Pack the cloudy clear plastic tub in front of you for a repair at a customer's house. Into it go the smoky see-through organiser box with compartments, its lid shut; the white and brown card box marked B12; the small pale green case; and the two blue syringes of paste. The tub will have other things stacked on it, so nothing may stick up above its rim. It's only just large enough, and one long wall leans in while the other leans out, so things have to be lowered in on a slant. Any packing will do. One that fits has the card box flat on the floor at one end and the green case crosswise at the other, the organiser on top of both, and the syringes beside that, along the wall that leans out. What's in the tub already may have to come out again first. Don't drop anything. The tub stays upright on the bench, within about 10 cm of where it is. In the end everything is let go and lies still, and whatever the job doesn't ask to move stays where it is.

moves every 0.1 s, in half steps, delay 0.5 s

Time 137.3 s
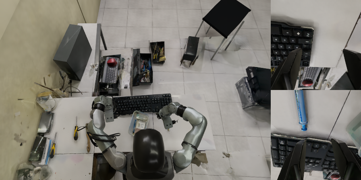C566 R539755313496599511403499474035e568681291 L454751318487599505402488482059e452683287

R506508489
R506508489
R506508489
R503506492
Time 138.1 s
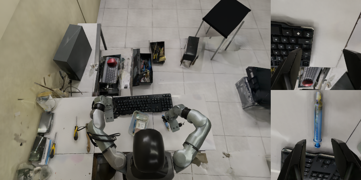C566 R547758308498600505404500471035e572682289 L454751318487599505402488482059e452683287

hold
R500512500
R500524500
R499532503
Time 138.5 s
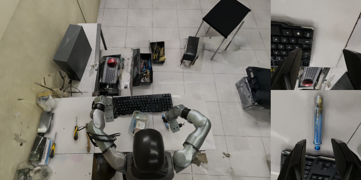C566 R547759308499600504405500470035e572683289 L454751318487599505402488482059e452683287

R501528506
R501528506
R502530508
R501532506
R502528508503500501500
R503520507
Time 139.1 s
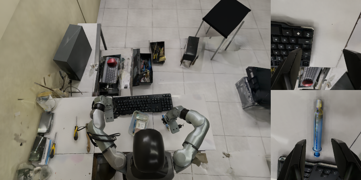C566 R547763306499600503405500469035e571685289 L454751318487599505402488482059e452683287

R503512507
R503510505
R502510504
R502508504502500499464
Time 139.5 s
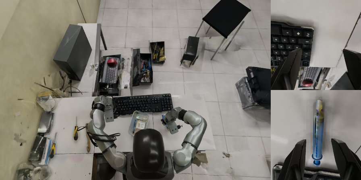C566 R547769306499600503405500469035e570689290 L454751318487599505402488482059e452683287

R502502504502500499464
R502500504500500500479
R502500504500502500487
R502500504502502499487
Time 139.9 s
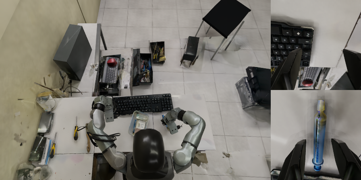C566 R547771307499600504405500469035e569691291 L454751318487599505402488482059e452683287

R501500502502500499487
R501488502
R501476502
R500466500
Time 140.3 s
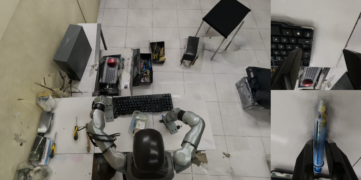C566 R547772307499600504405500469014e569692291 L454751318487599505402488482059e452683287

R497464497
R494468496
R492466497
R495464498
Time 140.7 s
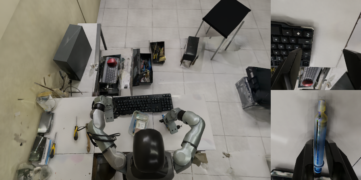C566 R548771308499600505405501469014e569691291 L454751318487599505402488482059e452683287

R495462498
R495464498
R492474497
R493472499
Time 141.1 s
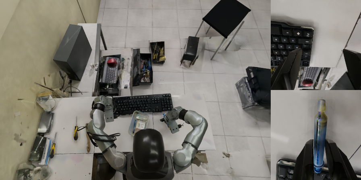C566 R548766308500600505405502468014e570687290 L454751318487599505402488482059e452683287

R493468499
R493462499
R492464497
R492472497
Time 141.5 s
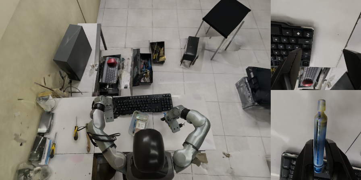C566 R548760308500600505405502469014e571683289 L454751318487599505402488482059e452683287

R493484499
R493492499
R494494501
R494494501
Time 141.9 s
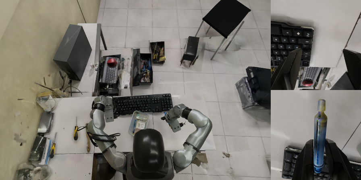C566 R548755308500600505405502469014e572680288 L454751318487599505402488482059e452683287

R494494501
R494496501
R496498502
hold
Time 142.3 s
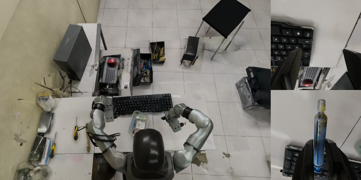C566 R548753307500600504405501469014e573679287 L454751318487599505402488482059e452683287

hold
hold
R491498504e496500502
R470498512504498500490e485504511
R437494520508496503490e468508521
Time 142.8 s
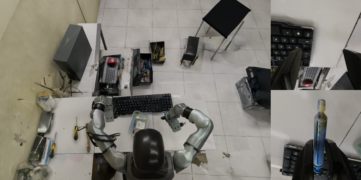C566 R547753307499600505405500469014e572679288 L454751318487599505402488482059e452683287

R405492524511496504490e452512529
R381486520511496504490e438516533
R369482508509498505490e430520530
R365478490504502505490e424520526
R372478471499504503490e423522520
R387478455494504501490e426520512
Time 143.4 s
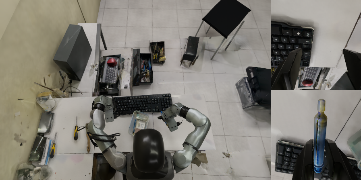C566 R540752309499600506406501466014e568680290 L454751318487599505402488482059e452683287

R407478451491504500490e436518505
R432480454490504498490e450514501
R457484469493504499490e469508499
R480492485e487504500
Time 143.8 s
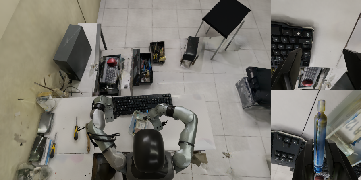C566 R517750308497599510408501462014e556683295 L454751318487599505402488482059e452683287

R492496497
R496496500
R495498498
R495498498
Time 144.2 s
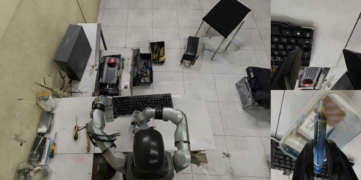C566 R502747299499600505408501461014e545686297 L454751318487599505402488482059e452683287

R496498500
R496498500
hold
hold
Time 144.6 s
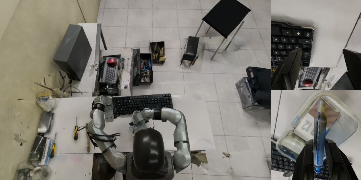C566 R501747298499600504407501462014e544687296 L454751318487599505402488482059e452683287

hold
hold
R500512500
R502524499
R503524501
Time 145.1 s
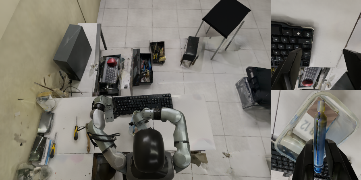C566 R500746298499600504407500463014e543687296 L454751318487599505402488482059e452683287

R506528504
R503532503
R505534502
R503536503
R503538503
R503528503
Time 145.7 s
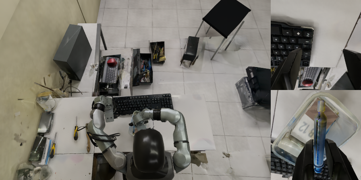C566 R500748298498600503407500463014e543688296 L454751318487599505402488482059e452683287

R506522504
R507520501
R506520499
R506518499
